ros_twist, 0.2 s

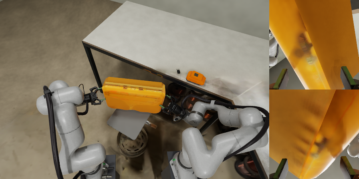R 442 -218 1015, 47 79 39, -77 58 -27, 90. L 533 251 1019, 24 -97 5, 92 25 29, 91. Camera -178 22 2120, 55 -2 -83, -5 -100 -2

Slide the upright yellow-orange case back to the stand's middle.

right_twist: {linear: {x: -0.035, y: -0.118, z: -0.001}, angular: {x: 0.00, y: 0.01, z: 0.02}}
right_gripper: {position: 0.091}
left_twist: {linear: {x: 0.020, y: 0.122, z: 0.002}, angular: {x: -0.01, y: 0.00, z: 0.02}}
left_gripper: {position: 0.091}
